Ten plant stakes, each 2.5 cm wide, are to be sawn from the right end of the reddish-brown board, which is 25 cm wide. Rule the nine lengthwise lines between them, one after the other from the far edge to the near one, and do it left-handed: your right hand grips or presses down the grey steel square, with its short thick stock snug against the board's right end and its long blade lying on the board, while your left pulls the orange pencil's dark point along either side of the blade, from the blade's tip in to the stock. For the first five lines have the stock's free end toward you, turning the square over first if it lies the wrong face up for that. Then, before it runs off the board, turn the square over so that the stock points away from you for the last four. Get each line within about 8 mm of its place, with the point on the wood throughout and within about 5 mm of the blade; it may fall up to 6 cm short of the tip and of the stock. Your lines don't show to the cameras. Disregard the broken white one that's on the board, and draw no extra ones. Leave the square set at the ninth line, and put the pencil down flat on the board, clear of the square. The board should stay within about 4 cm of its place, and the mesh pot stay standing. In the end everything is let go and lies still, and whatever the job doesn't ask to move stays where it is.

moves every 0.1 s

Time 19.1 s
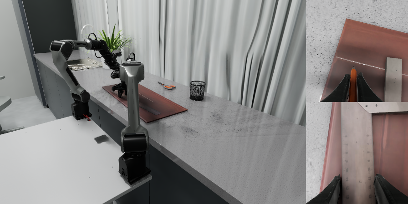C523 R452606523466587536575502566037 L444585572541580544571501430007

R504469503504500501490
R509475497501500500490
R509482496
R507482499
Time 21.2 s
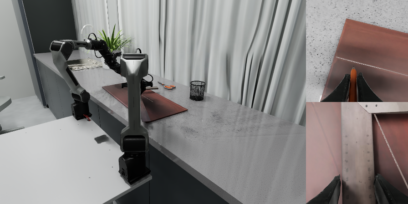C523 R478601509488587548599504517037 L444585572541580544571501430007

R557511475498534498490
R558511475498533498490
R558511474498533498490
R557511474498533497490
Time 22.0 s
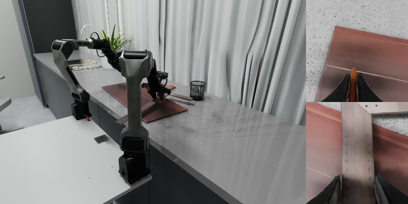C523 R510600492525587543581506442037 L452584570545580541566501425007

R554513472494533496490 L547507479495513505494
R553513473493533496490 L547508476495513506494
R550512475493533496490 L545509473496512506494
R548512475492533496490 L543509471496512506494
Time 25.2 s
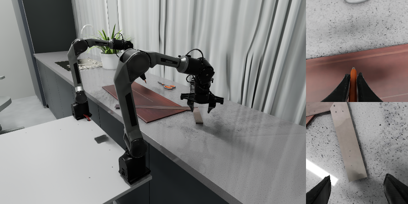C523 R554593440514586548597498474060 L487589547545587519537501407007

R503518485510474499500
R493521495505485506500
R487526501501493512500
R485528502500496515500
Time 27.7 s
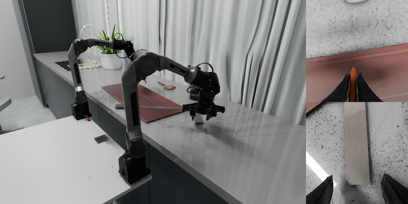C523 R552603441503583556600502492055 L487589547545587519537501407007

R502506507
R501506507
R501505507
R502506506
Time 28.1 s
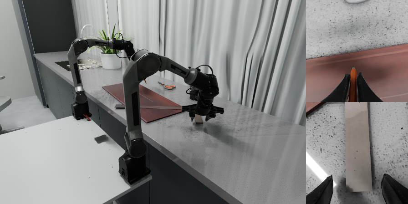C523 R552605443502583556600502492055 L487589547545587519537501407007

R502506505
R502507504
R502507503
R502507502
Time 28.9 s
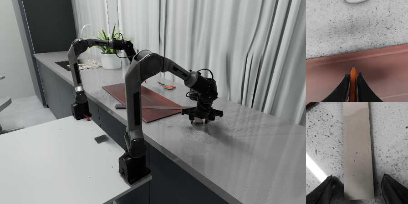C523 R552609444503582557600502492054 L487589547545587519537501407007

R501507500
R501509500
R500500500500500500500
hold
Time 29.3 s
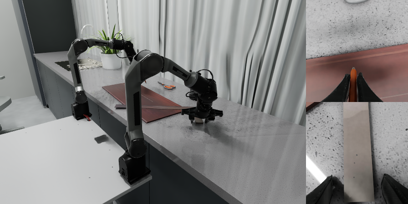C523 R552609445503582557600502492054 L487589547545587519537501407007

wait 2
R502498498
R502495497498500499500
R502495497
R502496498
R501496499
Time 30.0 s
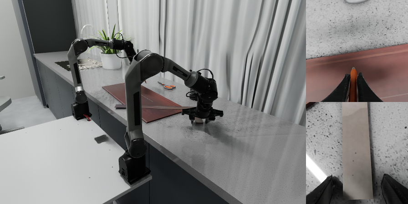C523 R553609444503583556600502492054 L487589547545587519537501407007

R501496500
R501496500
R501496500
R501496500
R500496500
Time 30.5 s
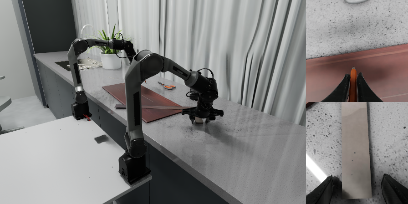C523 R553608444503583556600501493054 L487589547545587519537501407007

R500497500
R500498500
R500498501
hold
hold
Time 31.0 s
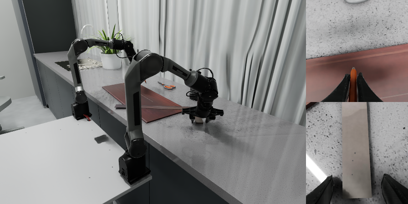C523 R553608444503583556600501493054 L487589547545587519537501407007

hold
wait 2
R498502500499500500460
R497505500499500501460
R497504499499500501460
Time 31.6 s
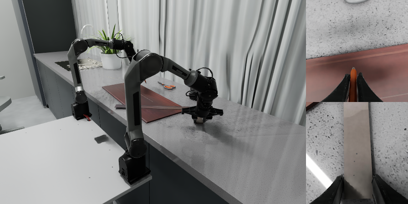C523 R552608444503583556600501493032 L487589547545587519537501407007

R498504499500500501469
R500492501498501501469
R502479503497502501469
R491481504497510502490
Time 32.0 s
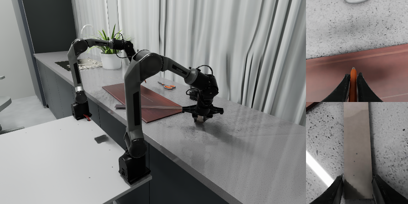C523 R553606444503585553600501492032 L487589547545587519537501407007

R480487505499518503490
R473495506501525503490
R473500507502527502490
R478499507502529500490
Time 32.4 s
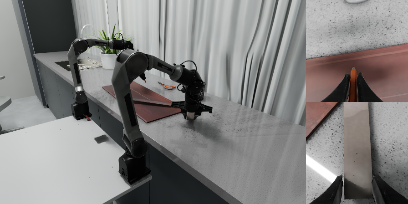C523 R541604445510587549595505471032 L487589547545587519537501407007

R482498507503530498490
R483496509503530497490
R484495510504529496490
R484494511504528496490
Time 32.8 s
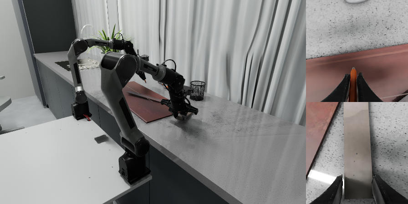C523 R531605446523588541582505443032 L487589547545587519537501407007

R483494511504527495490
R482495511504527495490
R482496511504526495490
R488499512504519495490
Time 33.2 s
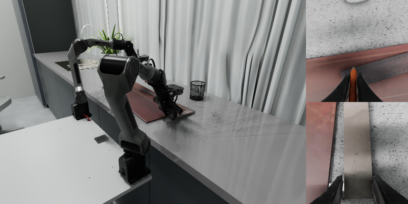C523 R522605447536588531561503421032 L487589547545587519537501407007

R494501512503513495490
R502500512503505495490
R507499511502500494490
R509498510501497494490
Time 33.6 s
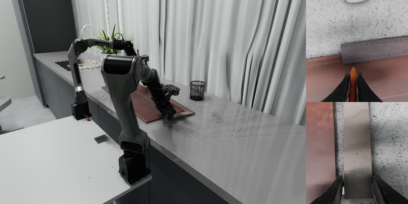C523 R519605448539588528552504415032 L487589547545587519537501407007

R510498510501496494490
R510498510501496494490
R510498510501496494490
R509498509501496495490
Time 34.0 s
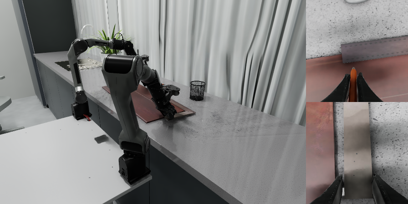C523 R520606448541587528553503415032 L487589547545587519537501407007

R507497508501497496490
R504496505502498497490
R503496503
R502497502
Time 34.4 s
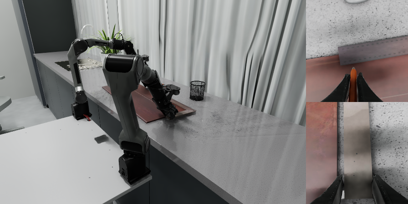C523 R521606450542586530555502417032 L487589547545587519537501407007

R501498501
hold
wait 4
R498501502 L500509500
R496503504 L500517499
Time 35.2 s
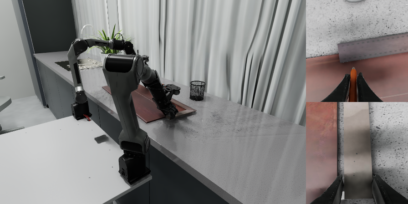C523 R522605450543585530554502416032 L486591547544588519537501407007

R496503504 L501523499
R496503502 L503523500
R497506500498499501490 L504515500
R498509499496499500490 L504508500
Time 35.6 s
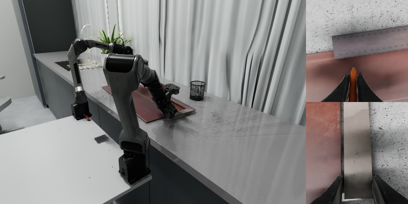C523 R521605451543585531554503416032 L486597547544588519537501407007

R498508499496499500490 L504504500
R498507499497499500490 L504503500
R498506498 L503503499
R498506498 L503503499
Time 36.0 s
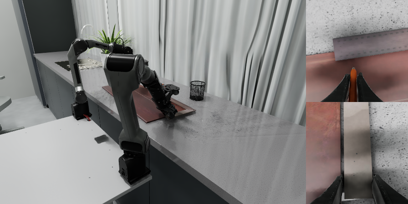C523 R521606451543585530554502416032 L486597547545587519537501407007

R498505498 L503503499
R498505499 L502502499
R498504499 L501501499
R499503499
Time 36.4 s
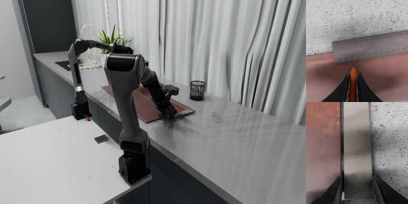C523 R521607451543585530555502416032 L486598547545587519537501407007

R499502499
R500502499
R500502498
R500501498
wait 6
R499501500
R499501501499500501490
R498500502
R498500503
R498500503
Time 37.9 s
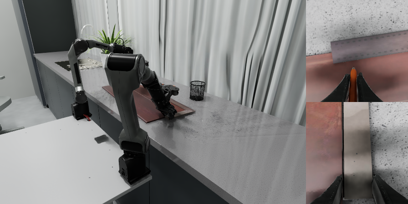C523 R521607452543585530555502416032 L486598547545587519537501407007

R498500502
hold
hold
hold
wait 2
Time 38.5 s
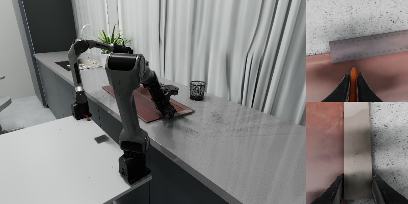C523 R520607452543586530555502416032 L486598547545587519537501407007

hold
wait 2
L503503499
L505507499
L505508499
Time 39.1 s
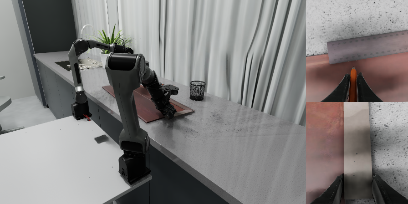C523 R520607452542586529555502416032 L487599546545587519537501407007

L504508499500501499494
L501508500
L500508500
L500506499
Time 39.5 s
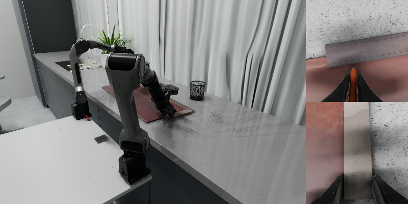C523 R520607452542586529555502416032 L488600546546587519536501407007

L499505499
L499505499
L498505499
L498505499
L498505499
L498505499
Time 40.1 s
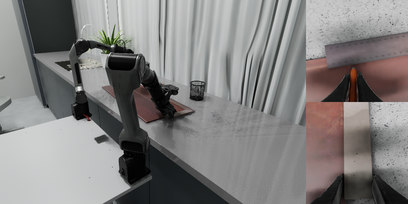C523 R520607452542586529555502416032 L488600546546587519536501407007

L498505499
L499501500
L500497501500499500494
L501495502
L503496498500500499494
L505496494500501499494
L506497491500502499494
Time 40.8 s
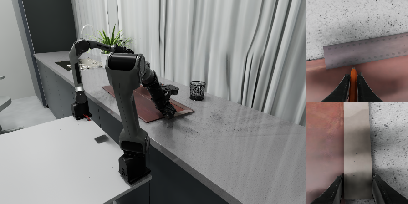C523 R520607452542586529555502416032 L489600545547586519535501406007

L507497490500503499494
L506497493
L506497493500502498494
L508497491500503498494
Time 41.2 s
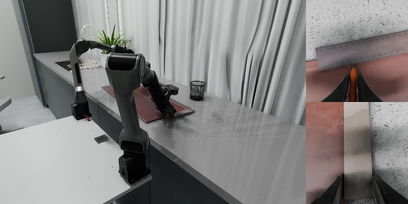C523 R520607452542586529555502416032 L490600543547586518533501406007

L509497490500503498494
L508497489500503498494
L507496492
L507497492500503499494
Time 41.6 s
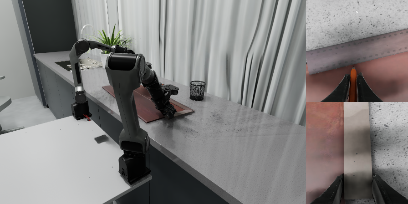C523 R520607452542586529555502416032 L492600540549586516530501405007

L507496491500503498494
L508496489500504498494
L509496488500504498494
L507496492500503498494
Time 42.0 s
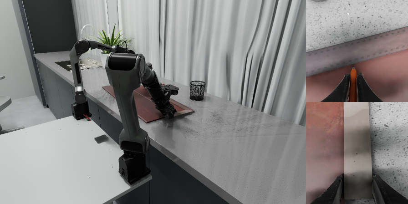C523 R520607452542586529555502416032 L494600537550585514527501404007

L508496491501503498494
L508496491501503498494
L509496489500504498494
L509496489500504498494
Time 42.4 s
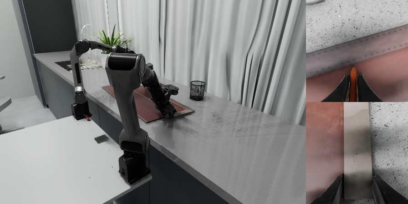C523 R520607452542586529555502416032 L496600535551585513523501403007

L507496492501503498494
L508496491500503498494
L508496491500503498494
L509496490501503498494
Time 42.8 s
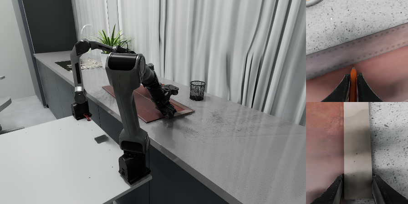C523 R520607452542586529555502416032 L497600532552585512520501402007

L510496488501504498494
L508495491500503498494
L507496492500503498494
L508495492500503498494
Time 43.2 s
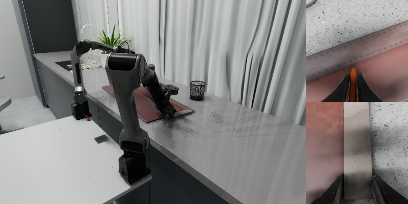C523 R520607452542586529555502416032 L499600529553584510517501402007

L509495489500504497494
L510495487500504497494
L508495491500503497494
L508495491500503498494
